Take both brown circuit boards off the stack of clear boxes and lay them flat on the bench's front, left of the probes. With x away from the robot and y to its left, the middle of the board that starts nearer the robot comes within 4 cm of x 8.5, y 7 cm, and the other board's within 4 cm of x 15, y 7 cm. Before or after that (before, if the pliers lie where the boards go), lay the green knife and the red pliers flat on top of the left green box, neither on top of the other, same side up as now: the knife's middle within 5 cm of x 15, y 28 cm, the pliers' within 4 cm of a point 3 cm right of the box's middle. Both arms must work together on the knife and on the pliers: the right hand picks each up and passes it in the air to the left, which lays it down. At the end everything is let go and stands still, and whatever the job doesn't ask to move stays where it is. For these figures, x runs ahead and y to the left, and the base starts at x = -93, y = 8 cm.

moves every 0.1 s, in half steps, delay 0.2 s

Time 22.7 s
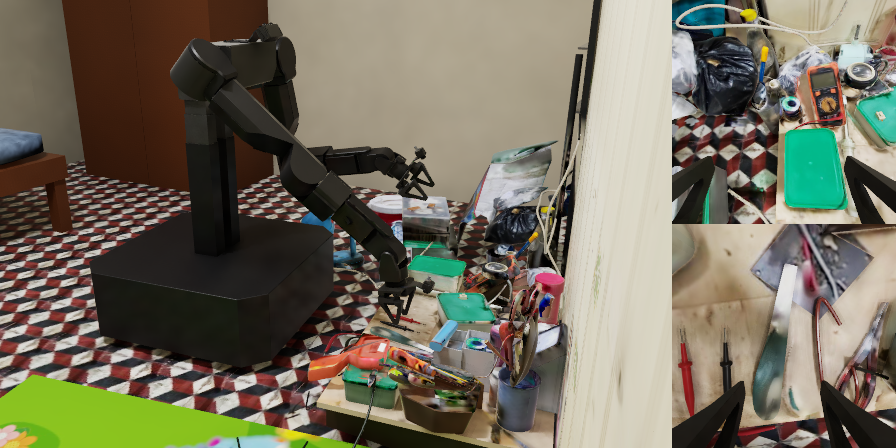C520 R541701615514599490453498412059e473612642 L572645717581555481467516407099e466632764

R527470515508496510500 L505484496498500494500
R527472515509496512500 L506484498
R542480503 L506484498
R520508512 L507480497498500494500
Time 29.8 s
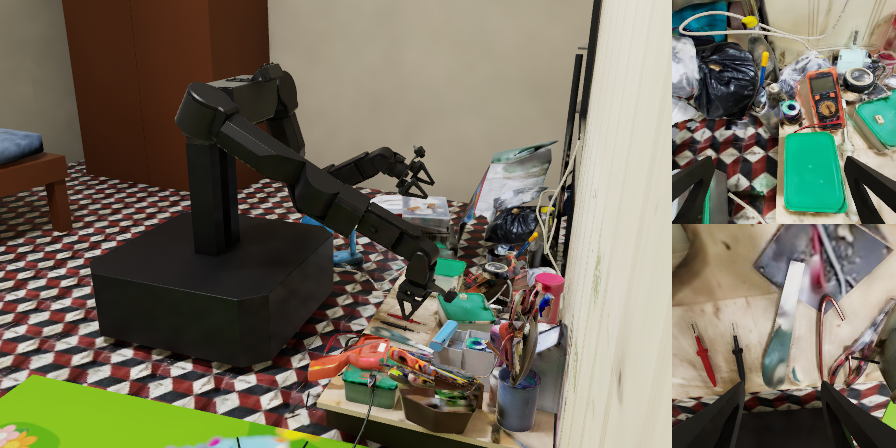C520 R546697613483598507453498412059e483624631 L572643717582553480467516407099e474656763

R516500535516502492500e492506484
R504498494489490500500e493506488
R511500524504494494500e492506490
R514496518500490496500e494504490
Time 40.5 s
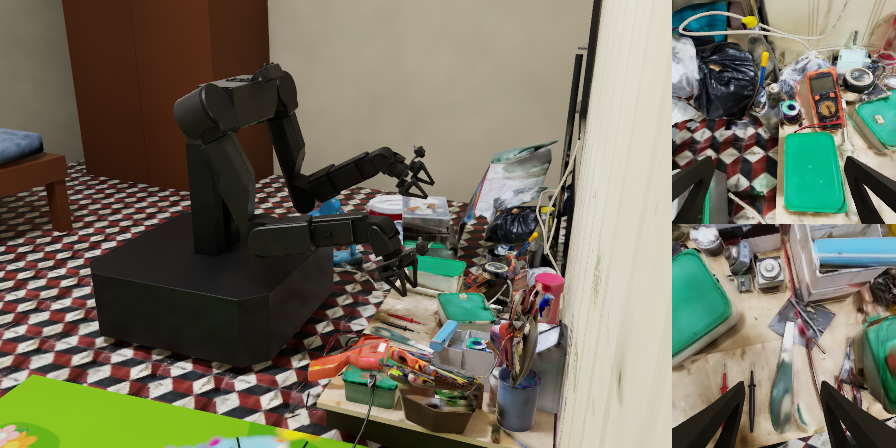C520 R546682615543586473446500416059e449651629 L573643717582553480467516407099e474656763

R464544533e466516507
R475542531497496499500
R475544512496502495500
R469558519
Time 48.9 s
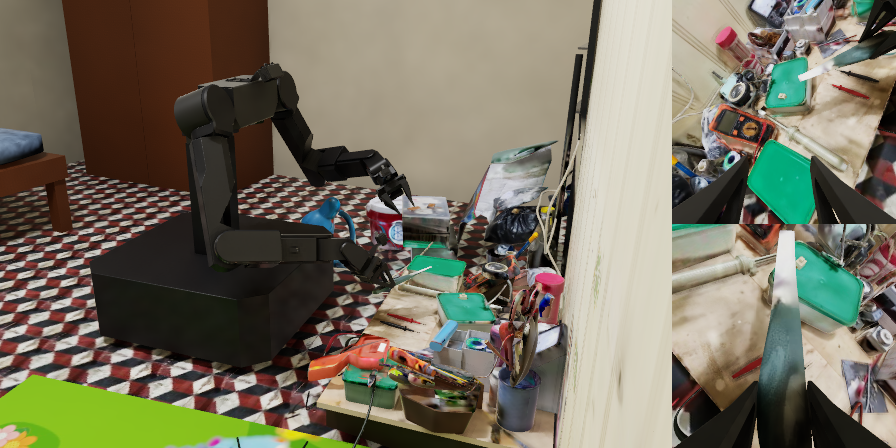C520 R536689643575565513542468415038e433644601 L552654699543553427415550486045e485637794

R511486513486466491490 L488526492511526496500
R512486510486468491490 L490526491513526495500
R511486513486466492490 L487530488513526495500
R512486515486464491490 L489528483511526496500
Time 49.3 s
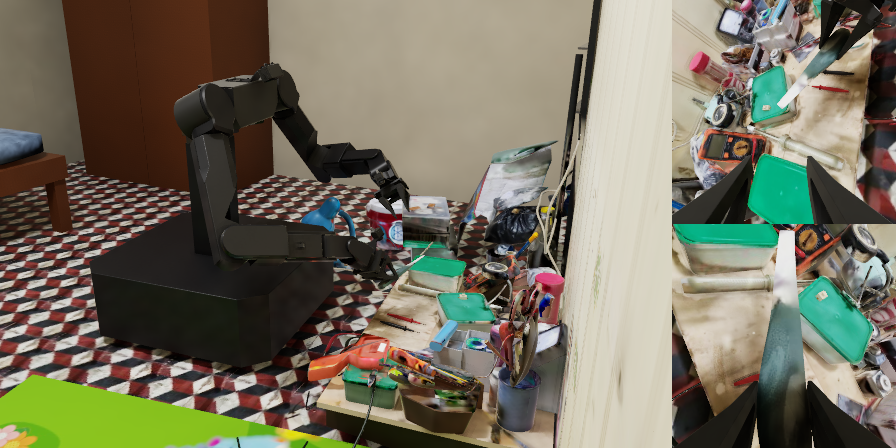C520 R538687647574562527560458432038e438638596 L548656696529557423417555508041e491633794

R513484512486466491490 L487536477512526498500
R510488509486470492490 L494538474511522496500
R508490505489482494490 L496530478506514500500
R507492502492488497490 L500528478503506501500
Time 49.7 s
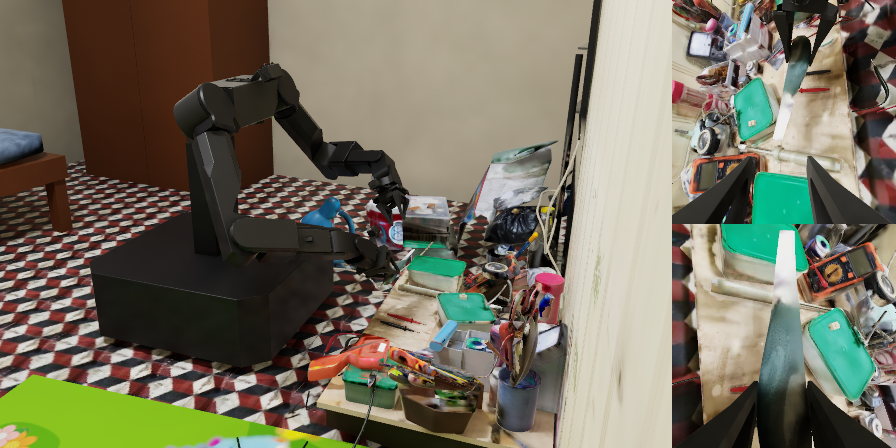C520 R539685652568561540573449453038e444633593 L545661691517562423424558529041e498630792

R504494505494486496490 L501526474
R507490502494490496490 L498526473
R509490501494492496490 L501522476
R506492504496492495490 L504518481
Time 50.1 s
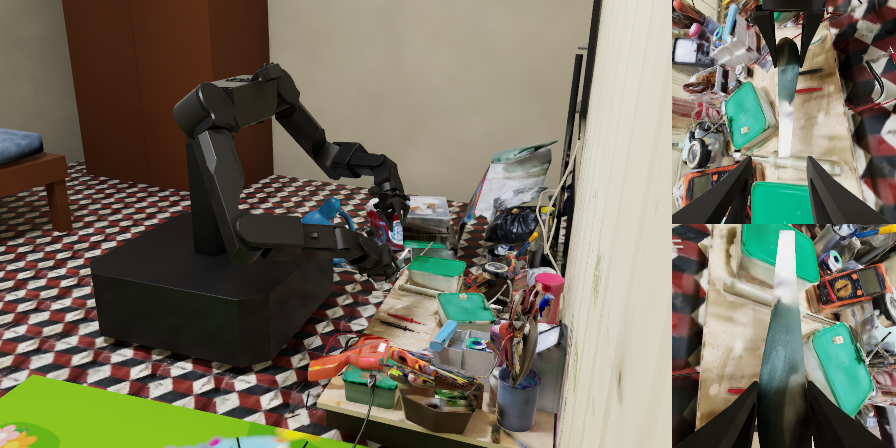C520 R540685653565562544576446463038e447630592 L544665688513564424426557535041e500630789

R505492502497494497490 L502516484
R505492502497492497490 L502516482
R508490503497492497490 L502518482
R507490502497494497490 L501518480
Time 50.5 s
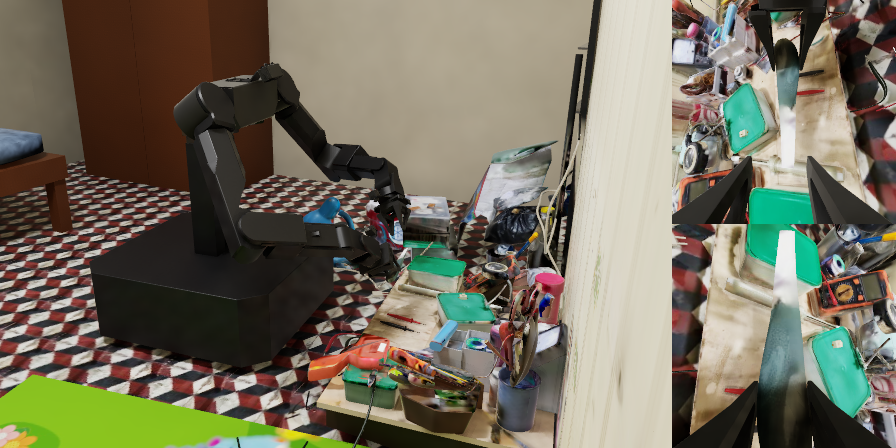C520 R540684654563562546577445468038e449629591 L545667686513564424425557535041e501631787

R506490504 L499514487
R505492502 L499510492
R505492502 L500508494
R505492502 L500508494
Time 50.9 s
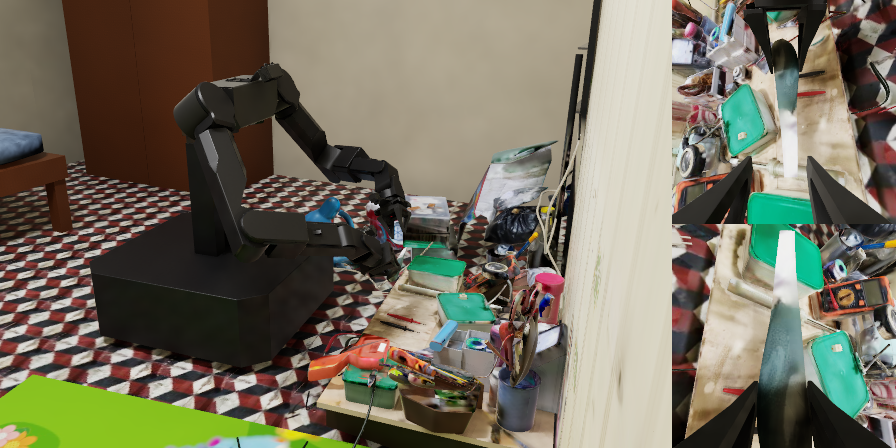C520 R540684654562562547578444471038e450628591 L545668684513564424425557535041e501632785

R505492502 L500508494
R505492502 L500506494
R504492505 L500504496
R501494504
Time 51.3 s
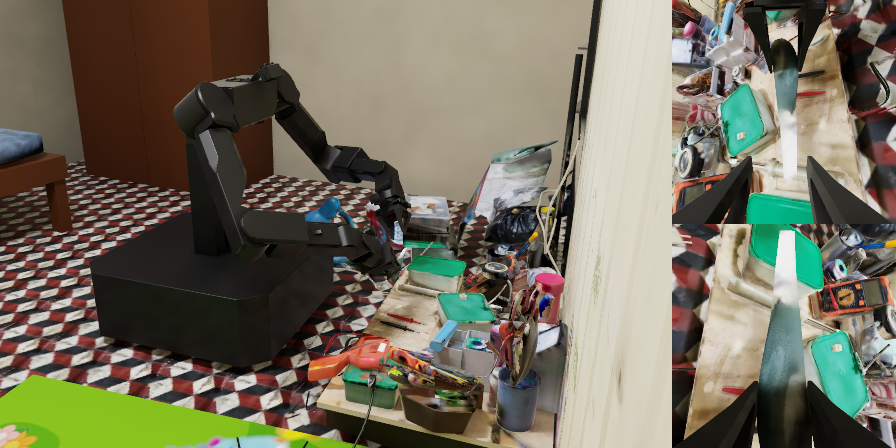C520 R540684654562562547578444471038e450628591 L545669684513564424425557534041e501632785

R501498504
hold
hold
R501498504
R501496504
R501498504
R501498504
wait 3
L500508494
L501514487
L502528471
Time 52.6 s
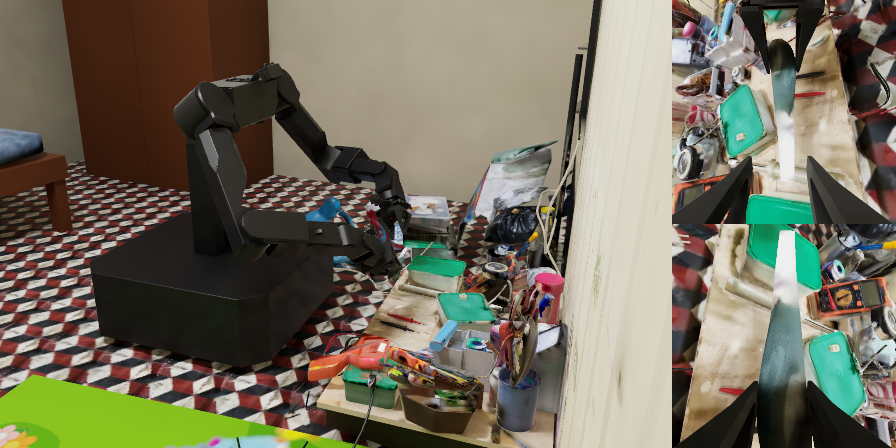C520 R541684653563562547578444472038e450627591 L545669683513564424425557534041e502632784

L505540462499496503500
L502548456497496503500
L501552459497496503500
L503540473
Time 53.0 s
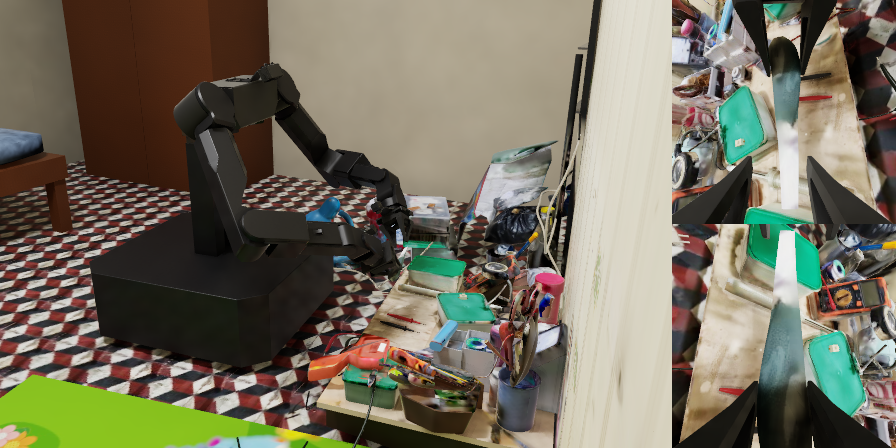C520 R541683653563562547577444472038e450627591 L546674677515562423425558533041e502635779

L504528483
L507512495
L503506501
L499502503500500500460
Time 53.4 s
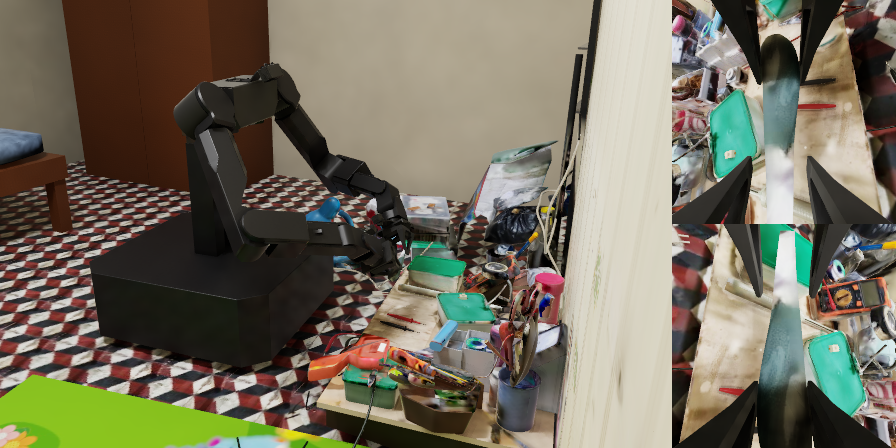C520 R541683653563562547577444472038e450627591 L546681671515562423424557531041e502638773

L499502503500500500460
L499502503500500500475
L499502503500500500477
L499502503500500500477
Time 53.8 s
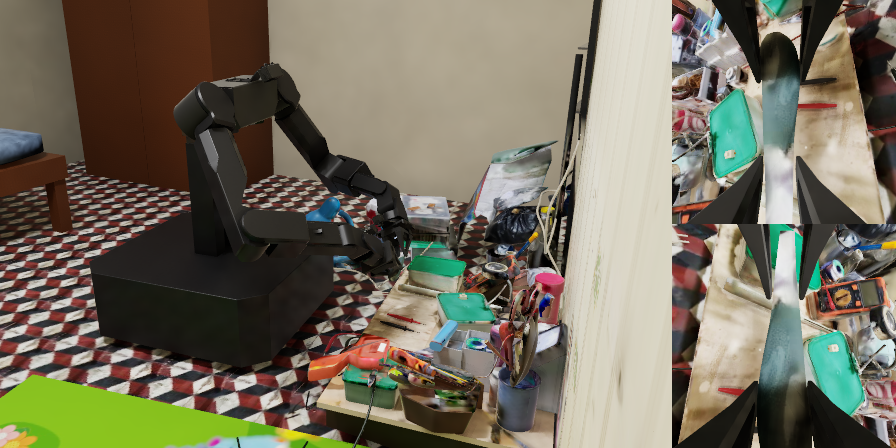C520 R541683653563562547577443471038e450627591 L547681671515562423424557531024e503638772

L499502503500500500477
R498502501500500500519
R498502501500500500519
R498502501500500500517
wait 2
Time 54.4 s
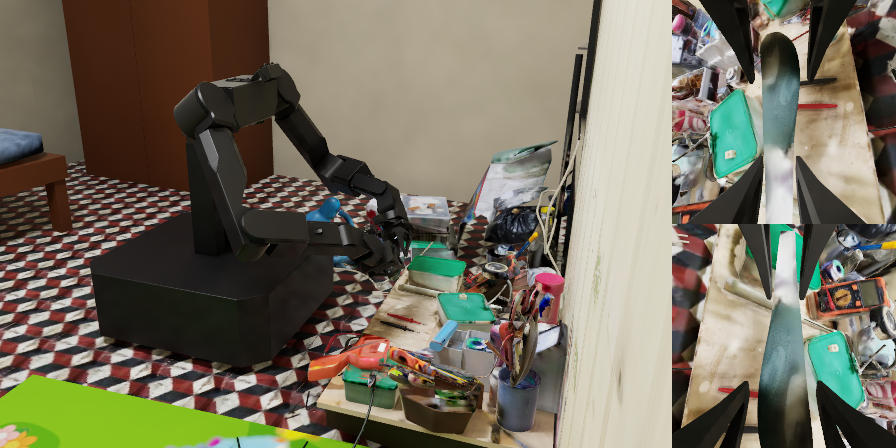C520 R541683653563562547577443471053e450627591 L547681671515562423424557531024e503638772

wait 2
R492496497
R484486493
R466466485
R453452473502504499500
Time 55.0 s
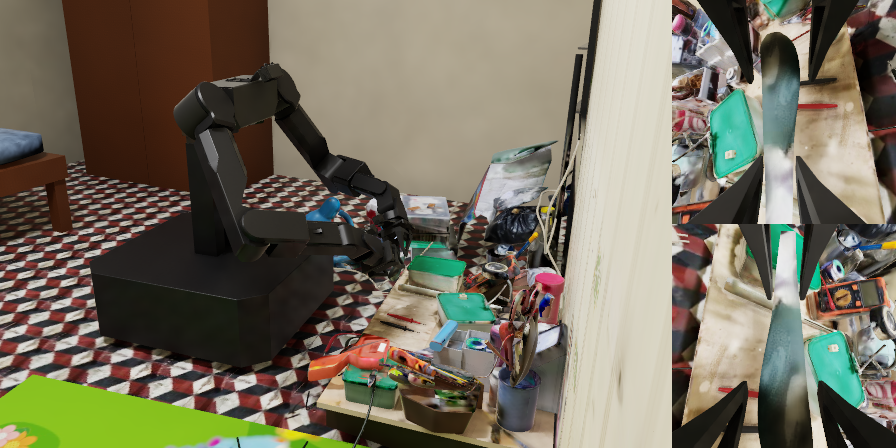C520 R541683654563562547577443472054e450627590 L547681671515562423424557531024e503638772

R461458476
R466476472508514503500 L504502505501496502490
R469486463514528508500 L505502509499492503490
R474504454514534508500 L510500515494484507490
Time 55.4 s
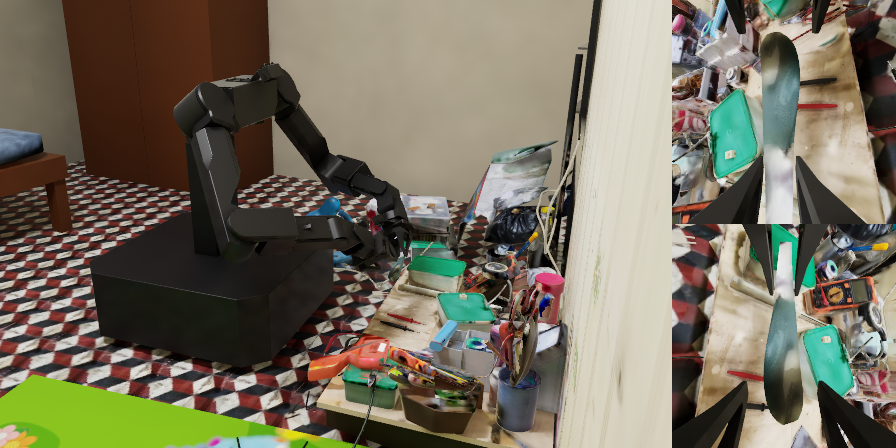C520 R534676649564563545577444470054e443625585 L547681671515562423424557531024e502638772

R483518455513536510500 L512502525494478511490
R493524464514536509500 L515502533492472512490
R498526467516534507500 L521498537490468513490
R499532468514534509496 L517496538490468513490
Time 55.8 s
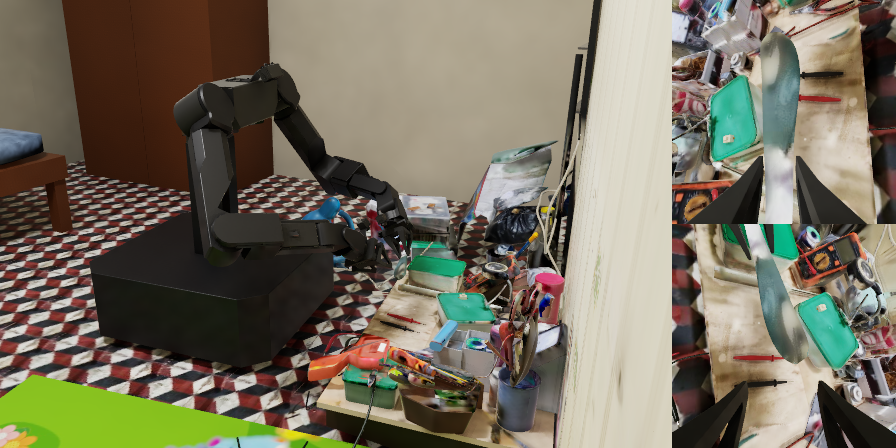C520 R531677641570563534570452447054e434628584 L549682675521561424418553520024e499640774

R499534468515536511500 L518494536490468513490
R503534473517536511494 L517492534488468513490
R501536476517534511500 L519492531487466511490
R503536473515536511495 L515492527487468511490
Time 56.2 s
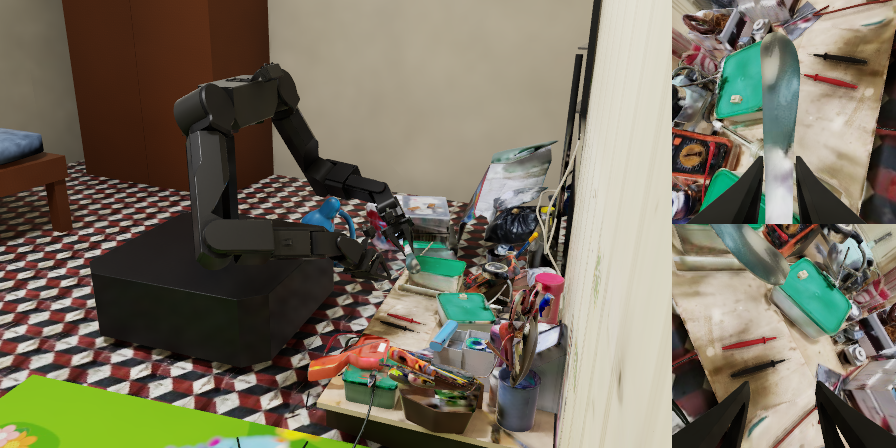C520 R531681633573564521556461427051e429632586 L555683685534561428411545496024e491643778

R501538470514536509500 L511492522486468514490
R501536476516536509495 L516492526485468512490
R498540473517536511500 L516492526487468511490
R501538474517536511500 L515494528488468513490
